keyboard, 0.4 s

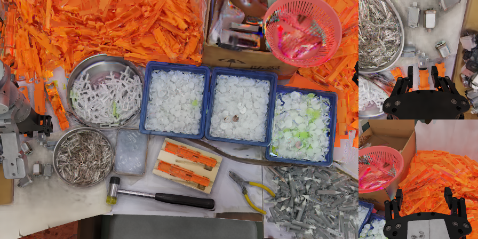R 377 818 318, -15 28 95, 99 -2 17, 70. L -317 1015 238, 2 100 -8, -100 2 -7, 31. Camera 1062, 0 97 25, 100 0 0

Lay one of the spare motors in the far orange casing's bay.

L> f9 s2 x2
